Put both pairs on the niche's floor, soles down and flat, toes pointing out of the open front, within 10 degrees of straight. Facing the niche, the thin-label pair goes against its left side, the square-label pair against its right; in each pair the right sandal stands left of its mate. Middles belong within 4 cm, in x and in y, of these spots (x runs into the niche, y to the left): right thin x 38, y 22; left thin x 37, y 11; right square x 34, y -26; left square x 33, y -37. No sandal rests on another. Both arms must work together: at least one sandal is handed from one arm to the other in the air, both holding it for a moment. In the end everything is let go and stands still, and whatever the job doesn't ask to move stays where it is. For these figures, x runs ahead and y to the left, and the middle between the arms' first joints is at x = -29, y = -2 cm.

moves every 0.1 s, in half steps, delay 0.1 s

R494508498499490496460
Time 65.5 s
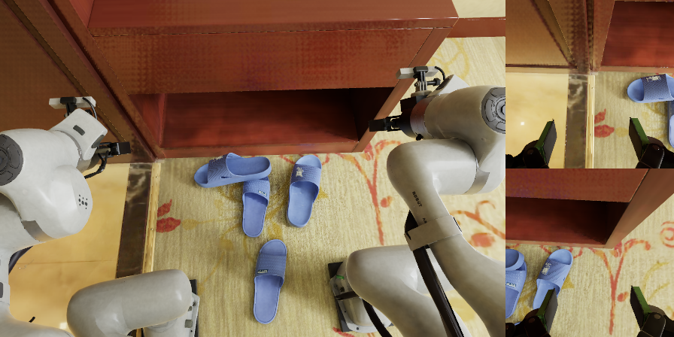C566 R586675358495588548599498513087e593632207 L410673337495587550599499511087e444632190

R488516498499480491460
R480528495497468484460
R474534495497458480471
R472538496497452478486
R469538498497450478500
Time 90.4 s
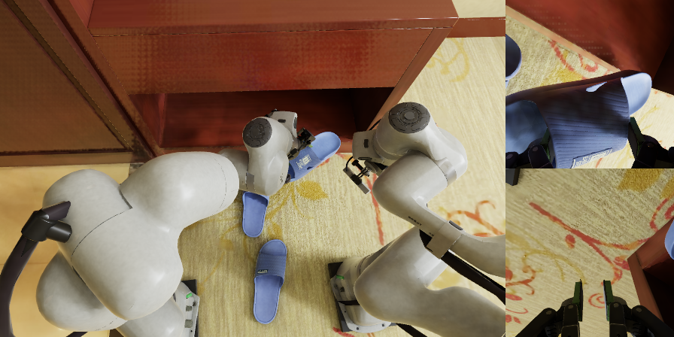C566 R592709340522597510440505580028e631633225 L538726362540587531572450548081e453609271

R594488510506536508500 L561522568503466480490
R597486507506538508500 L560524572503464480490
R598488505506536506500 L560524570501464479490
R597486502508536507500 L560526572503464480490
R597488500508536507500 L562526572503464480490
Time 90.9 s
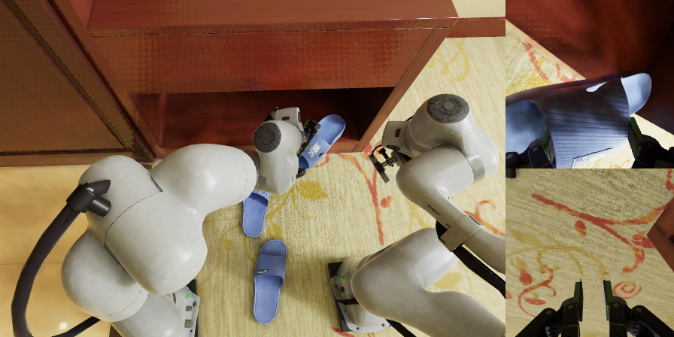C566 R610708341521597508459502591028e626635220 L545727373542581542555441559081e460613278

R596488498508536507500 L559526574503464480490
R597486496510536508500 L561526574503464480490
R597484496511538506500 L560526576505464480490
R595484495513536507500 L560526576505464480490
R595482495513536507500e492516480 L559524574503464484490
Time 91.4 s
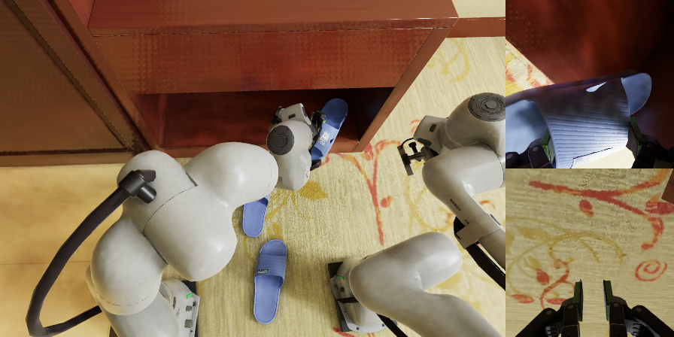C566 R628706339521598506481498598028e622636215 L553728384541575552535434567081e471620282

R597482496513536507500e493514483 L558524569505464487490
R592480496514534507500 L556520564504466489490
R585478498514532507500 L557520554503468492490
R575478499513530505500 L553518548501472496490
R563478501511526504500 L546516544503476499490
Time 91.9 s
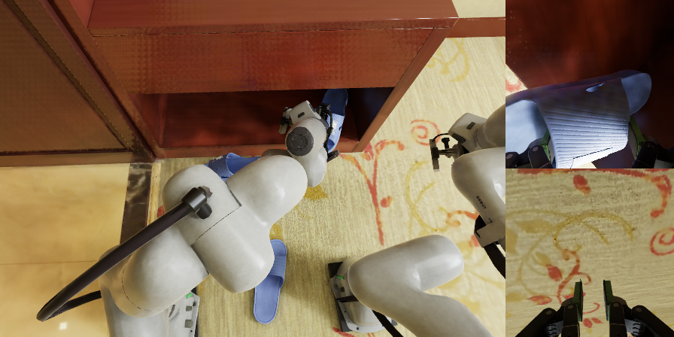C566 R645704336520598507503492600028e619637212 L560730393535572560516432572081e486630278

R554482502512522502500 L541512540504480499490
R539488505508514501500 L531512532504486499490
R534490506508512501500 L525514530504486501490
R530490506508510503500 L522512529502486501490
R531488509508510503500 L522510527501486503490
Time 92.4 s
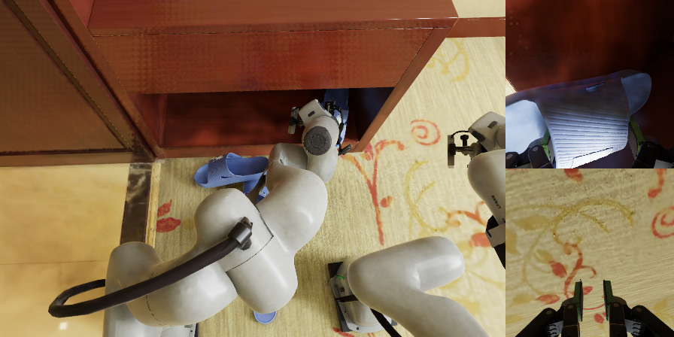C566 R652701335520598508513489598028e617637211 L565731397528572564508432573081e497638271

R531488509508510503500 L526508524503486503490
R531488509506510500500 L526508522503486503490
R529490508506510500500 L526510522505488504490
R530490506506510500500 L526510522505488504490
R525492507506508500500 L521510520505492504490
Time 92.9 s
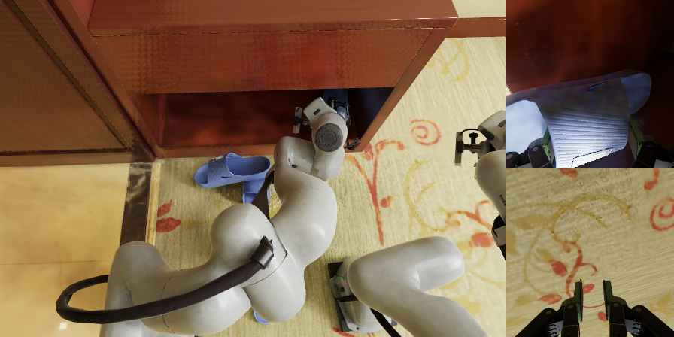C566 R655699335520598510518487597028e617638211 L567731400523572565503433574081e502644267

R521494507504506499500 L516508516505494504490
R516496508 L512508513505498504490
R514498509 L509508510
R514498509 L507506509
R514498509 L507506509
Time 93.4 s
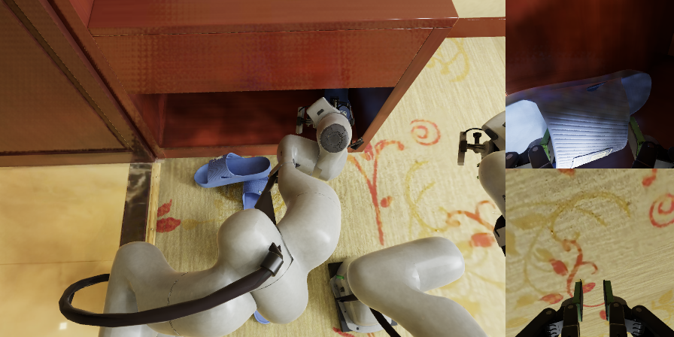C566 R657699334520598510520486597028e617638210 L568731401521572566501432573081e505648265

R512498508 L508506507
R508500507 L507506505
R505500504 L504506501
L502502501
hold
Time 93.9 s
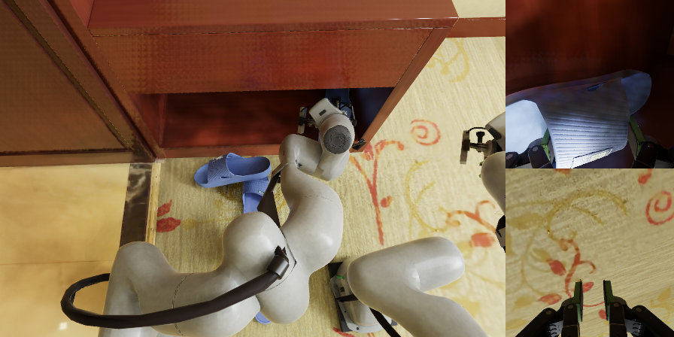C566 R658699335520597512521484596028e617638211 L569732402520571567502431572081e506651265

L496496501
L496496501
hold
hold
L499500496
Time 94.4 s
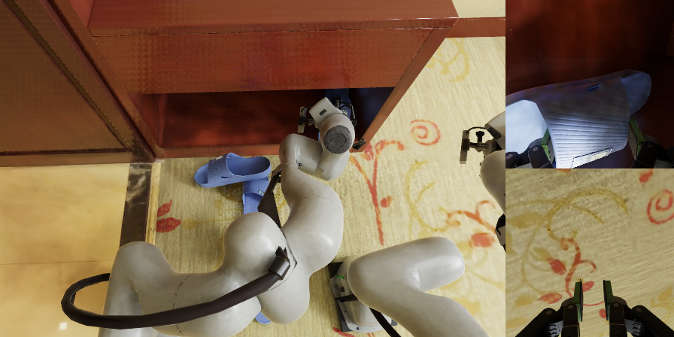C566 R659699335520597511522485596028e617637211 L569732402519571568502430572081e507652265

L499500496
L499500496
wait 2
L496494501503490497490
L492486506508482496490
L500486517505470498490
L509490529506462502490
L527506545504470514490
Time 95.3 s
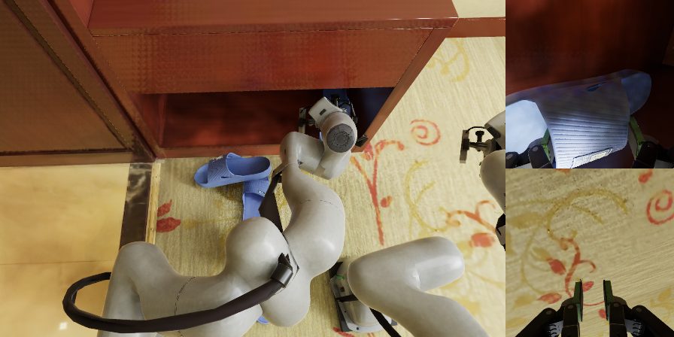C566 R658699335520597511521485596028e617637211 L568730402516572568492433573081e508653263

L539518558505482523490
L536528561504492525490
L526530564503496527490
L515526565501498528490
L507516553503498522490
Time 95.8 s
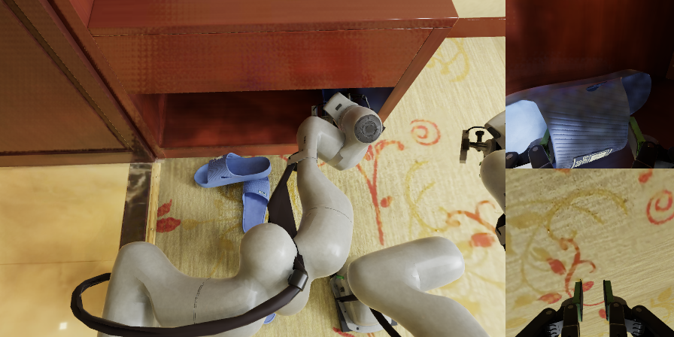C566 R658699335520597511521485596028e617637211 L574733407502576565490435575081e511665266

L504510542505498517490
L499510534506498513490
L497514527507498511490
L495516526507498509490
L495518528506498508490
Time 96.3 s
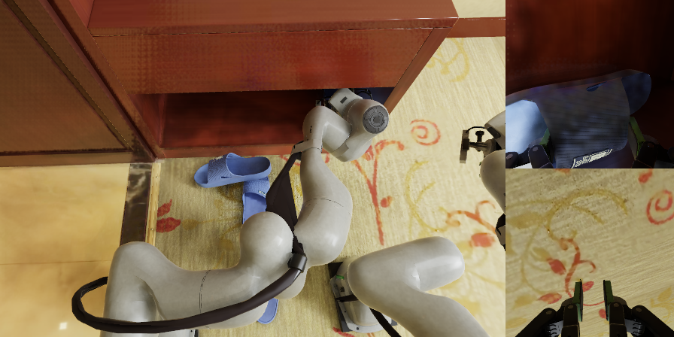C566 R658699335520597511521485596028e617637211 L575734411499577563493437577081e511669272

L492520529506498508490
L493520527504500508490
L495520526504500508490
L497520522502500507490
L497520520502500507490
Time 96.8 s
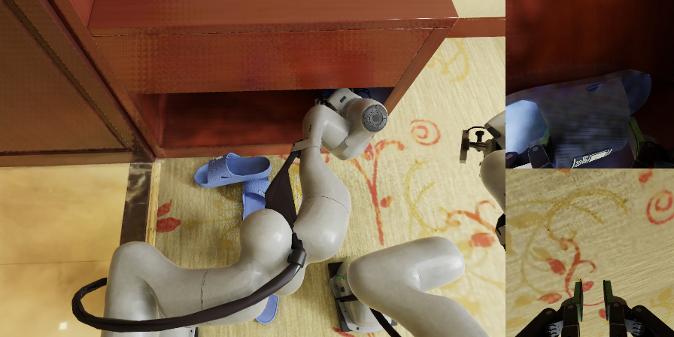C566 R658699335520597511521485596028e617637211 L575736413498578563493437577081e510671274

L495520520504500508490
L495518520504500508490
L495516520504500508490
L496514518504500508490
L494512517506500508490
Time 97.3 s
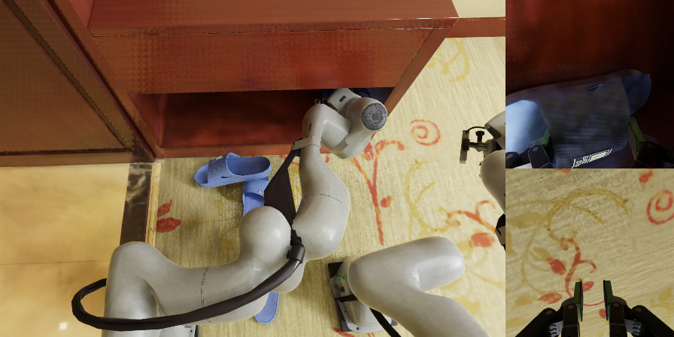C566 R658699335520597511521485596028e617637211 L575737413498579562493438578081e510671276

L494512517506500508490
L494512517506500508490
L495512515504500506490
L498508512
L499504508
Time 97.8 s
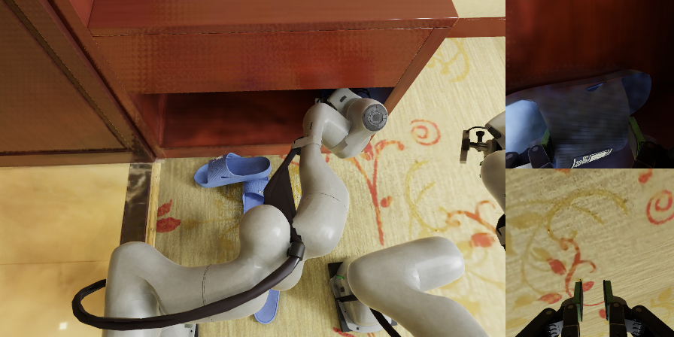C566 R658699335520597511521485596028e617637211 L574739415496578563495437577081e510673277

hold
hold
hold
hold
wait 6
L499498497500500500514
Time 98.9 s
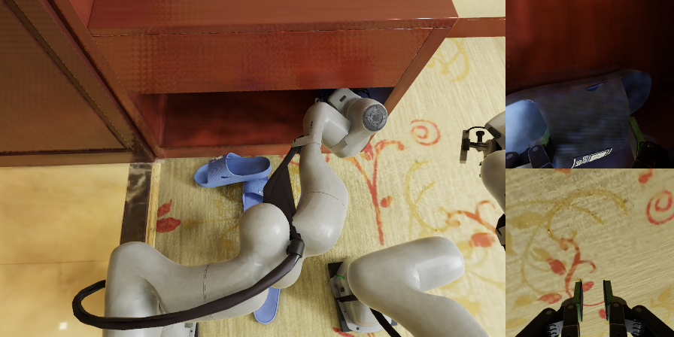C566 R658699335520597511521485596028e617637211 L574739416496577564496436577081e510674278

L499498497500500500507
L499498497500500500507
L499498497500500500505
hold
hold
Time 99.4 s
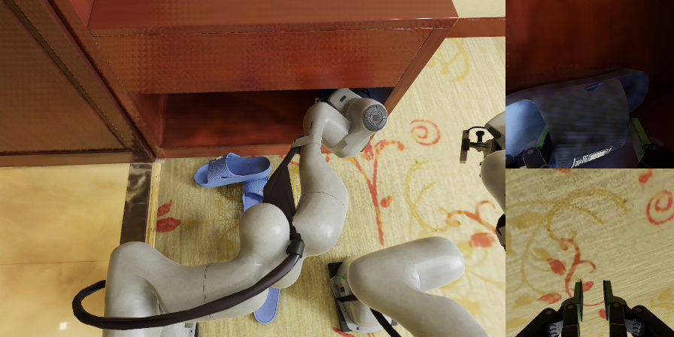C566 R658699335520597511521485596028e617637211 L574739416496577564496436577087e510674278

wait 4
L497500497
L497490497502498501500
L498478495
L497472490504498499500
L495470485506500500500
L495464465
L496460446503502497500
L488478424499510497500
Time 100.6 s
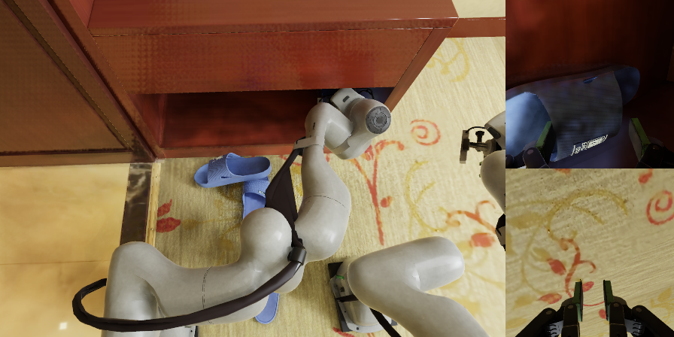C566 R658699335520597511521485596028e617637211 L575734413496575566496434575087e511671274

L481496409494520498500
L473518402491526501500
L468540398486532504500
L468552398484536503500
L471550407482536502500
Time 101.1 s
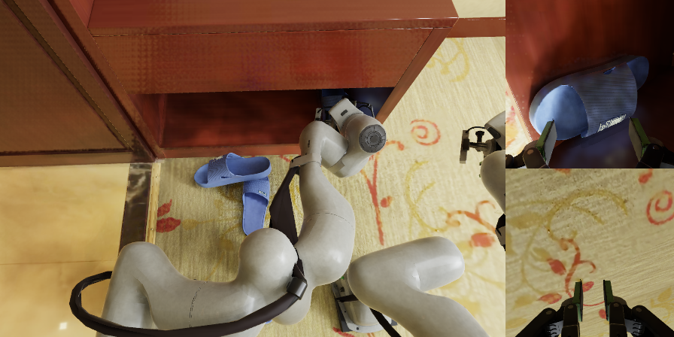C566 R658699335520597511521485596028e617637211 L574734399503575566506434575087e511661261

L472550412482538504500
L472546416483540505500
L478534431486536504500
L480536431486538504500
L478538435486544504500
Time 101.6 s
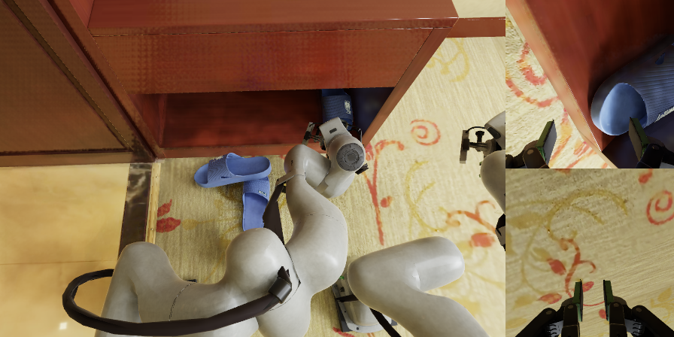C566 R658699335520597511521485596028e617637211 L570745383512580558528441576087e507649258

L484524456487534500500
L482522462489536502500
L481520464488538504500
L481524464489546507500
L480528466489550507500
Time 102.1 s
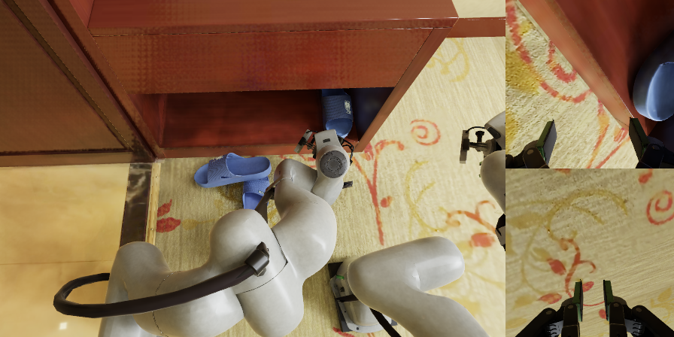C566 R658699335520597511521485596028e617637211 L567754373520585548550449569087e501641264

L478522478491550507500
L477514488493550508500
L475506498495552509500
L474502502497552509500
L472500507497552509500
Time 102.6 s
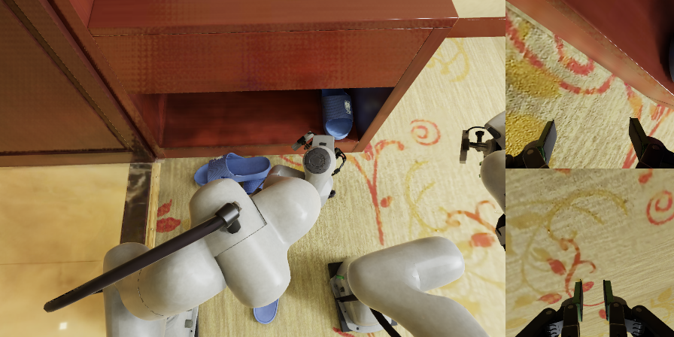C566 R658699335520597511521485596028e617637211 L565762366527589535575457551087e493635276

L469498510498552512500
L464494511497552514500
L460492511497552514500
L456488512497550514500
L451484513497550514500
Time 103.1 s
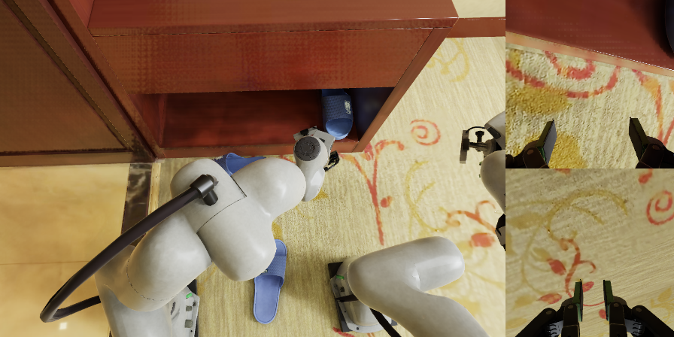C566 R658699335520597511521485596028e617637211 L560763366529592526591465522087e486632284

L445480512497550514500
L440478513497552514500
L435474511498552516500
L428470511498550516500
L425468508499548515500
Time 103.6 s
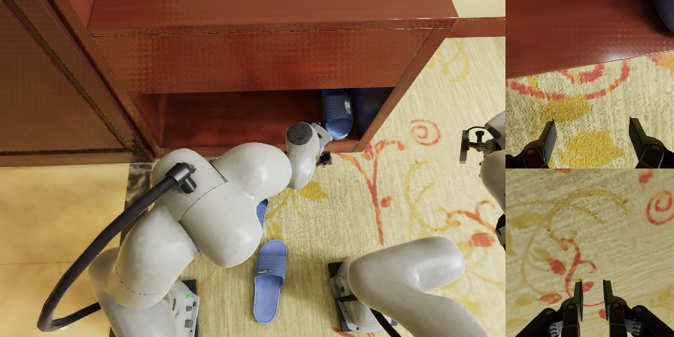C566 R658699335520597511521485596028e617637211 L552762367525595516597476490087e479629288

L428468505500542513500
L437470503499536510500
L444474502499528508500
L454476503498522506500
L461478503499518504500
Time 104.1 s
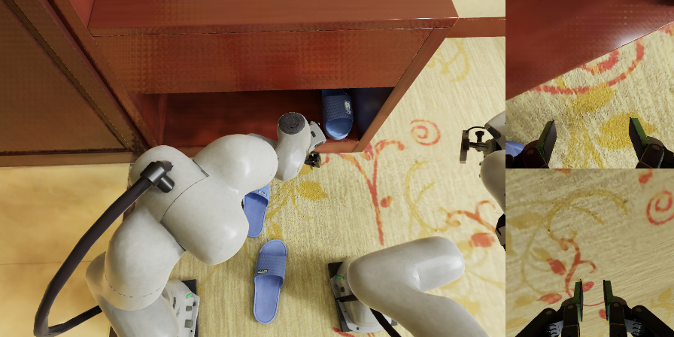C566 R658699335520597511521485596028e617637211 L541759366520597512593485465087e473624288

L465480505499514504500
L466480507499512504500
L468480508497512503500
L467480510497512501500
L468482512497510501500
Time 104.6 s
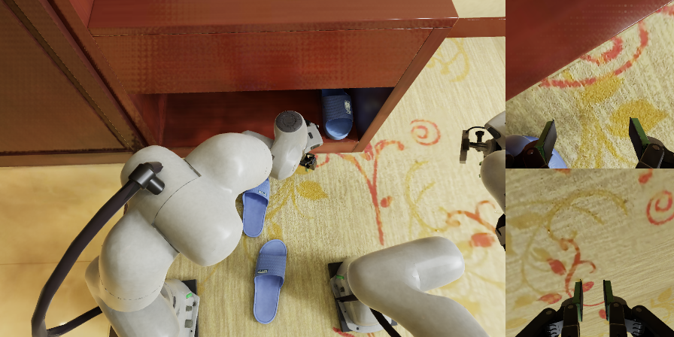C566 R658699335520597511521485596028e617637211 L537757365517598510589489456087e471622287

L475484512
L481484510
L488486511
L488486511
L490488511
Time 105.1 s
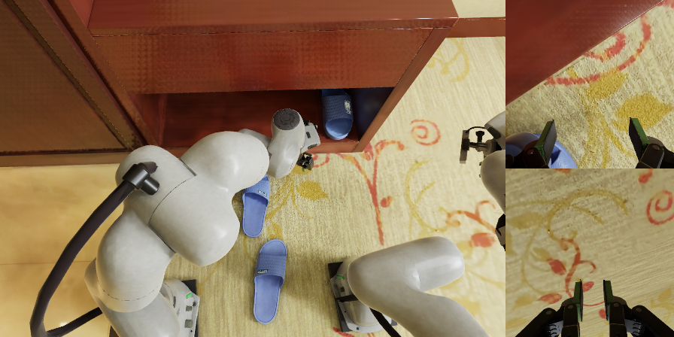C566 R658699335520597511521485596028e617637211 L535757365517598509588489453087e469621287

L493490508
L498494506
hold
L505502498
L505504498
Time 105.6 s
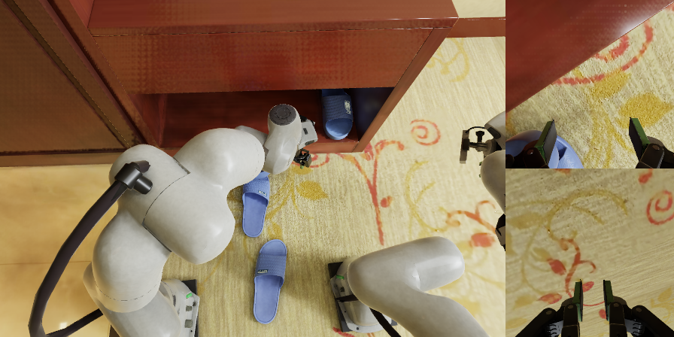C566 R658699335520597511521485596028e617637211 L533755367517598508588489453087e467621287

L504504499
L502504501
L501504503
L501504503
L501504503
L501504503
L501504503
L484498497501508503460
L467490493500518506460
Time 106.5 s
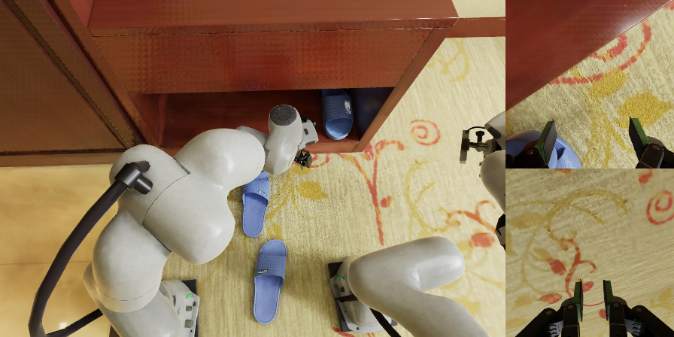C566 R658699335520597511521485596028e617637211 L534755366517598508587488453087e467620287

L444482485500530511460
L423470479500538513470
L407458474499544515485
L399450469498548516495
L397450466498550516500
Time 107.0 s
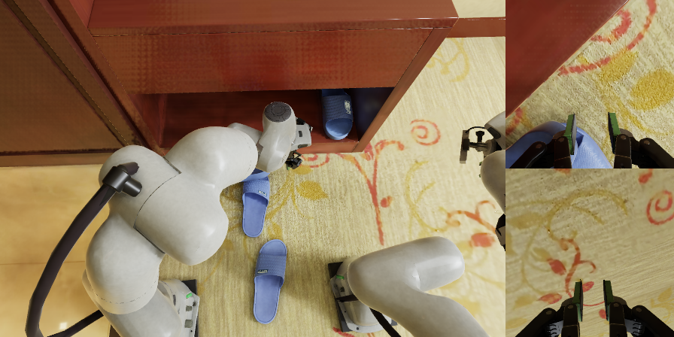C566 R658699335520597511521485596028e617637211 L525754364513599504577493437041e464618286

L400452465499552515500
L404458464499552515500
L406462465500552513500
L408464468498552512500
L409466470498552512500
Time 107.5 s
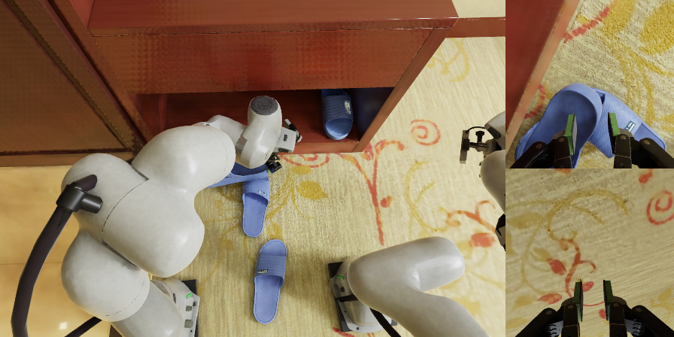C566 R658699335520597511521485596028e617637211 L509748359505600499554496416041e455613280

L410466473495550513500
L418468475496544511500
L433472481497536509500
L442476484499532508500
L450478487499528508500
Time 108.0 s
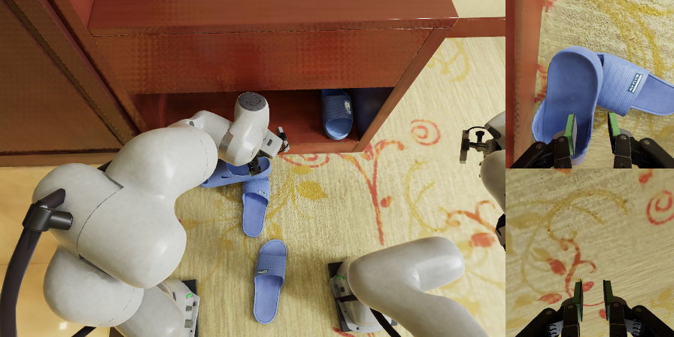C566 R658699335520597511521485596028e617637211 L496744355498600494530495405041e450610276

L455480489499524508500
L459480490500520506500
L468482495501514504500
L470482496501514504500
L468482495501514504500
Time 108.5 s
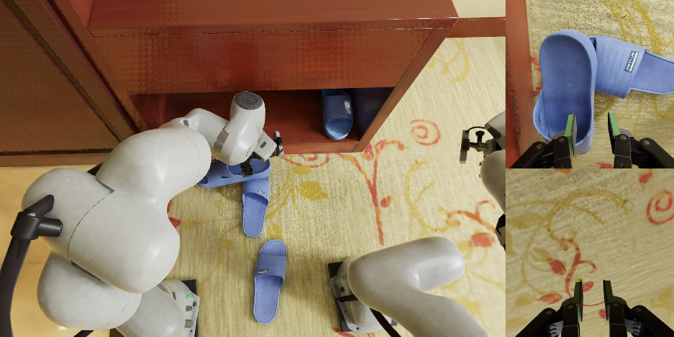C566 R658699335520597511521485596028e617637211 L491743354495600492519493402041e448609274

L466482494502516505500
L466482494502516505500
L470482496502514505500
L476484496502510505500
L480484497503506503500
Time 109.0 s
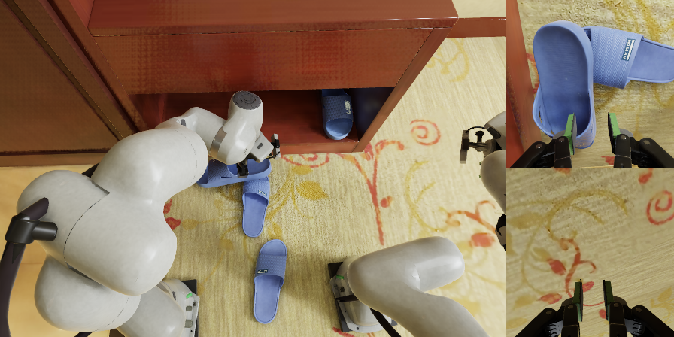C566 R658699335520597511521485596028e617637211 L488742353492599491512492401041e447608273

L482486498503504503500
L484486498
L483486500
L485488499
L490490499
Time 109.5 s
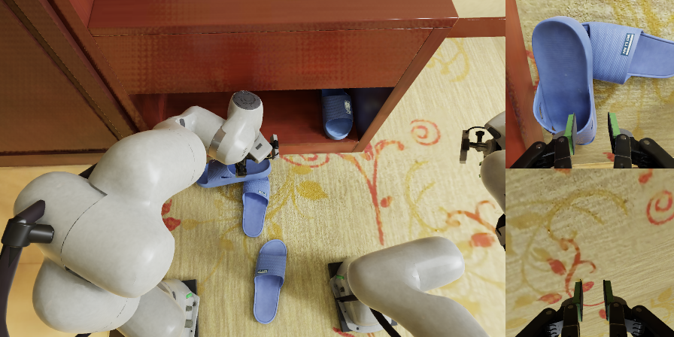C566 R658699335520597511521485596028e617637211 L487741353491599492510493401041e446608272

L494496498
hold
hold
L503504503
L503502503
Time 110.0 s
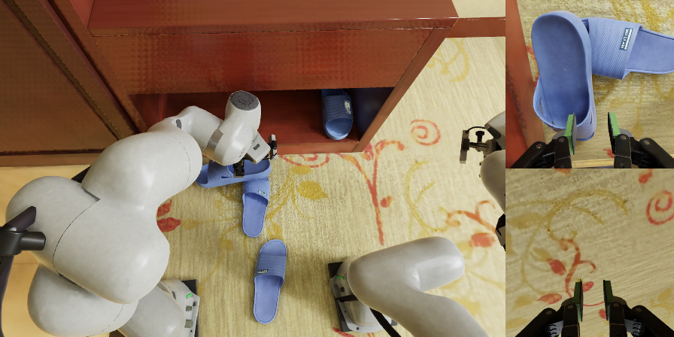C566 R658699335520597511521485596028e617637211 L486740352491599493510493401041e445607271

L503502503
L503502503
L503502503
L503502503
L503502503
L499524504496500511500
L494546506495500521500
L498546506493500521500
L504554508495498521500
L508554507495498520500
L508552507497498520500
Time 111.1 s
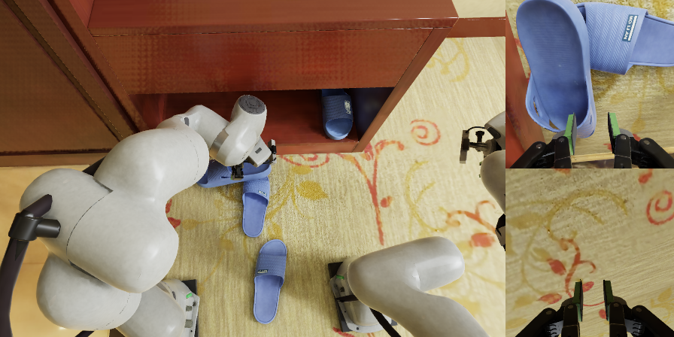C566 R658699335520597511521485596028e617637211 L483745352482598491508492401041e448609274

L507546505498496516500
L507540505497496514500
L506532506498496512500
L504528506499496510500
L506522506499496508500
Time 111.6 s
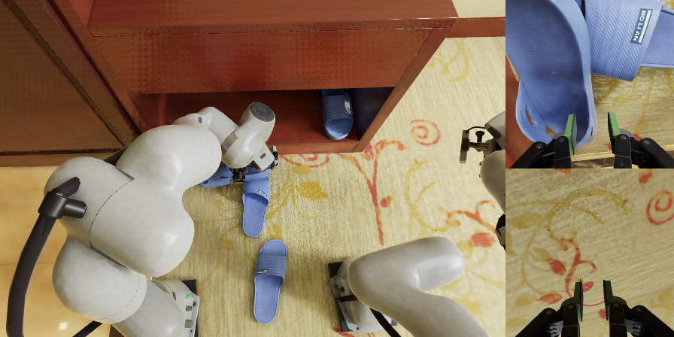C566 R658699335520597511521485596028e617637211 L482751351474596489508491401041e452612280

L507524505500496506500
L505524504501498504500
L507522505
L509520505
L511516506
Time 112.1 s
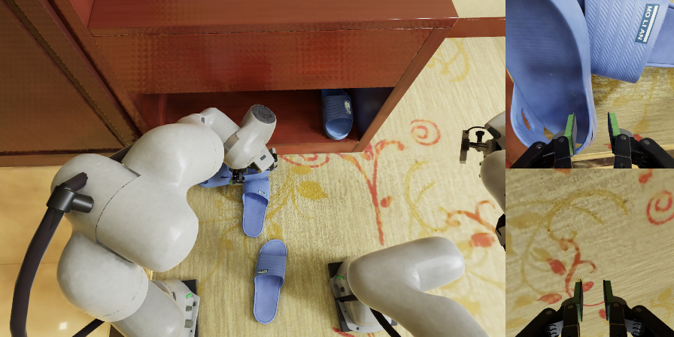C566 R658699335520597511521485596028e617637211 L481754351472595489508491401041e453612281

L510514508
L510514508
L512514508
L512512508
L510510508
